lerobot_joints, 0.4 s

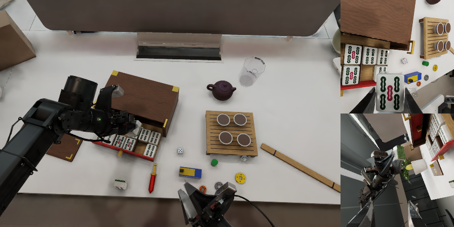R joints 56 70 9 62 12 112, 220 -38 172, 72 70 0, -26 27 -93, 43. L joints -14 100 89 -53 29 -19, 383 122 172, 22 -57 -79, -9 -82 56, 32. Camera 154 -3 750, 44 2 -90, 5 -100 0
{"right_j1.pos": 56.4, "right_j2.pos": 70.3, "right_j3.pos": 9.1, "right_j4.pos": 62.3, "right_j5.pos": 12.3, "right_j6.pos": 111.8, "right_grip.pos": 49, "left_j1.pos": -14.3, "left_j2.pos": 100.2, "left_j3.pos": 88.8, "left_j4.pos": -52.9, "left_j5.pos": 28.7, "left_j6.pos": -18.9, "left_grip.pos": 37}

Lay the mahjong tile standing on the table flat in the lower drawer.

{"right_j1.pos": 56.4, "right_j2.pos": 70.3, "right_j3.pos": 9.1, "right_j4.pos": 62.3, "right_j5.pos": 12.3, "right_j6.pos": 111.8, "right_grip.pos": 49, "left_j1.pos": -16.1, "left_j2.pos": 102.5, "left_j3.pos": 85.3, "left_j4.pos": -46.0, "left_j5.pos": 11.4, "left_j6.pos": -9.9, "left_grip.pos": 0}
